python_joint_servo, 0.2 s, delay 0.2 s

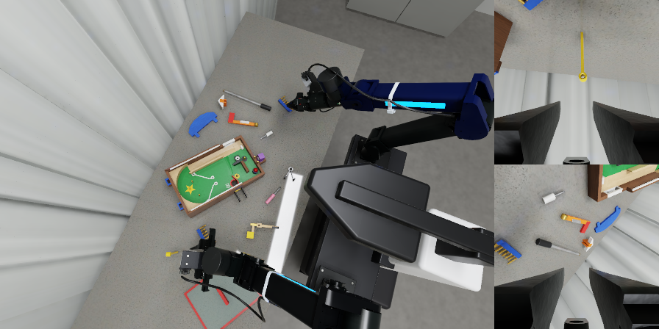R joints -10 66 32 -8 -7 46, 324 -276 204, 72 4 -69, 55 59 60, 29. L joints 5 99 43 18 -9 -8, 432 316 169, 75 23 -62, -30 96 0, 34. Camera 303 190 962, 11 -26 -96, -92 -39 0
right.servo_j([-0.170, 1.145, 0.554, -0.143, -0.126, 0.802])
right.gripper.move(0.029)
left.servo_j([0.081, 1.728, 0.757, 0.308, -0.160, -0.133])
left.gripper.move(0.034)

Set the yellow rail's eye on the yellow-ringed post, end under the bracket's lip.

right.servo_j([-0.187, 1.110, 0.531, -0.077, -0.122, 0.792])
left.servo_j([0.085, 1.905, 0.850, 0.366, -0.207, -0.180])
left.gripper.move(0.033)
